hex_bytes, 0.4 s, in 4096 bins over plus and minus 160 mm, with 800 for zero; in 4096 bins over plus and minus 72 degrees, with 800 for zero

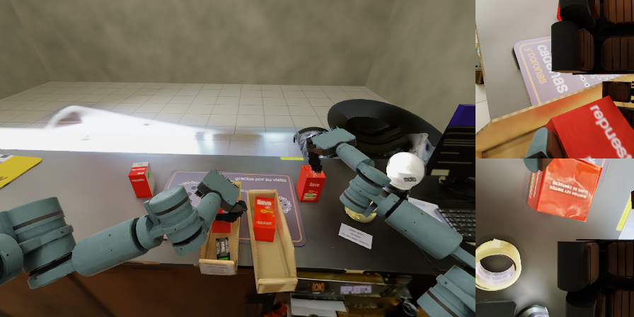R 303 456 612, 20 98 -4, -30 2 -95, 96, tips -75 -58 118, -102 -166 116, -80 -182 111, -14 -82 62, 5 -92 53. L -66 513 433, -49 86 -12, -10 7 99, 53, tips -68 73 107, -83 142 115, -57 147 113, -12 83 62, 8 92 53. Base. Camera 646, 0 59 81, 100 0 0

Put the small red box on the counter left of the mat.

8008008008008008004EA8008008008008008008008008008008008008008008009BA7F052A7F77F97F2D6B80C7FF7FD800800800800800800800800800800800800800800800
